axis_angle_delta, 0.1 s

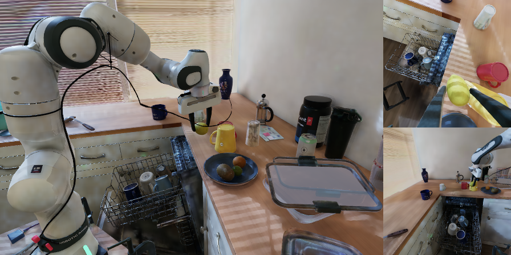R 596 -122 126, 16 6 -99, 86 -51 10, 60. Camera -174 -577 517, 76 50 -40, 53 -84 -4

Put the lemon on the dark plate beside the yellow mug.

position: -2.1 -2.7 0.1; rotation: -0.26 0.85 -0.46 2.3; gripper: 5.4
